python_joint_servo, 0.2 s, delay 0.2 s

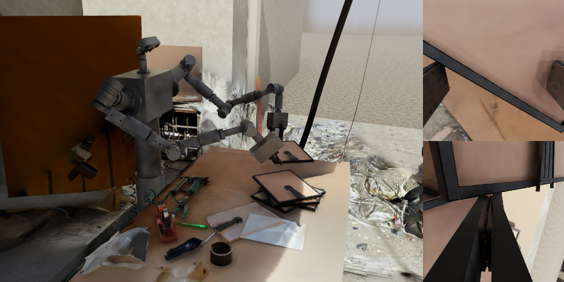R joints 156 -112 -84 -47 14 61 -87, 664 78 127, 51 43 -75, 70 30 65, 0. L joints 40 88 -93 -70 -37 107 0, 587 373 133, 4 -23 -97, -42 -89 20, 78. Camera 939 -1676 875, -32 88 -34, 94 34 0
right.servo_j([2.720, -1.953, -1.471, -0.826, 0.239, 1.060, -1.526])
right.gripper.move(0.000)
left.servo_j([0.700, 1.538, -1.631, -1.226, -0.650, 1.864, -0.003])
left.gripper.move(0.078)

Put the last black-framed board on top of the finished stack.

right.servo_j([2.613, -1.810, -1.401, -0.904, 0.447, 1.131, -1.800])
left.servo_j([0.599, 1.685, -1.549, -1.187, -0.573, 1.814, -0.210])
left.gripper.move(0.077)
